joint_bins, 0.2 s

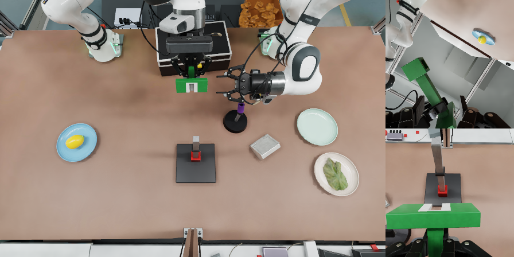R joints 53 12 5 -97 -30 122 70, 450 8 372, 49 0 -87, 1 -100 0, 21. L joints 7 6 -30 -138 -103 107 -67, 430 109 322, -1 -100 -3, 87 1 -50, 55. Camera 820 19 943, -33 -1 -94, 0 100 -1

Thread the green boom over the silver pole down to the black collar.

128 128 128 128 128 128 128 0 128 122 128 122 124 123 99 158
